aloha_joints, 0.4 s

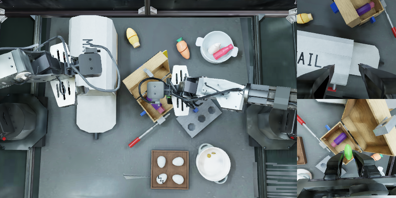R joints -14 3 27 -1 39 -14, 100 -73 104, 9 34 -94, 99 2 11, 25. L joints 23 -19 22 -4 70 13, 112 177 239, 4 -29 -96, -98 -18 1, 41. Camera -8 0 851, 11 -1 -99, 0 -100 1
[0.408, -0.334, 0.382, -0.078, 1.228, 0.222, 0.67, -0.250, 0.046, 0.467, -0.025, 0.685, -0.252, 0.40]

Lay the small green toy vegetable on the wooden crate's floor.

[0.408, -0.334, 0.382, -0.078, 1.228, 0.222, 0.69, -0.253, 0.085, 0.475, -0.036, 0.642, -0.246, 0.22]
